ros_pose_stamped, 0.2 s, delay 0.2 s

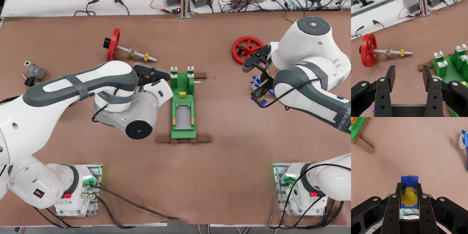R 288 -270 303, -5 2 -100, 64 -77 -4, 23. L 392 143 313, 82 1 -57, -17 -95 -26, 45. Camera -47 30 1042, 33 2 -94, -1 -100 -3
right_pose: {position: {x: 0.2875, y: -0.2701, z: 0.3027}, orientation: {x: -0.941, y: -0.339, z: 0.021, w: 0.016}}
right_gripper: {position: 0.0226}
left_pose: {position: {x: 0.3918, y: 0.1434, z: 0.3134}, orientation: {x: -0.874, y: 0.139, z: -0.459, w: 0.078}}
left_gripper: {position: 0.0452}

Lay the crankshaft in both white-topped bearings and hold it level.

right_pose: {position: {x: 0.2909, y: -0.2805, z: 0.3027}, orientation: {x: -0.942, y: -0.335, z: 0.006, w: -0.003}}
right_gripper: {position: 0.0000}
left_pose: {position: {x: 0.4543, y: 0.1668, z: 0.2931}, orientation: {x: -0.908, y: 0.124, z: -0.375, w: 0.141}}
left_gripper: {position: 0.0451}
